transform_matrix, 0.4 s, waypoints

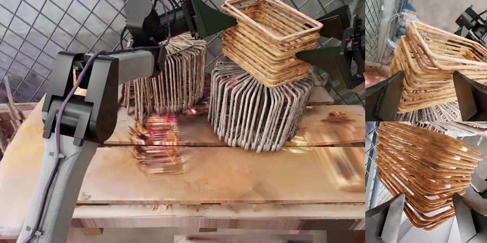R 422 -230 302, 47 74 -48, -88 35 -33, 73. L 532 -85 301, 14 -94 30, -93 -1 38, 73. Camera -84 0 559, 73 3 -68, 2 -100 -2
right matrix: 0.081 -0.878 0.472 0.422 -0.577 0.345 0.740 -0.230 -0.813 -0.333 -0.479 0.302; gripper: 0.073
left matrix: 0.349 -0.927 0.138 0.532 0.334 -0.014 -0.942 -0.085 0.875 0.375 0.305 0.301; gripper: 0.073

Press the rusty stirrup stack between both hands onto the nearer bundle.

right matrix: 0.154 -0.875 0.459 0.427 -0.532 0.318 0.785 -0.212 -0.832 -0.365 -0.417 0.319; gripper: 0.063
left matrix: 0.347 -0.932 0.107 0.508 0.332 0.015 -0.943 -0.107 0.877 0.363 0.314 0.301; gripper: 0.063
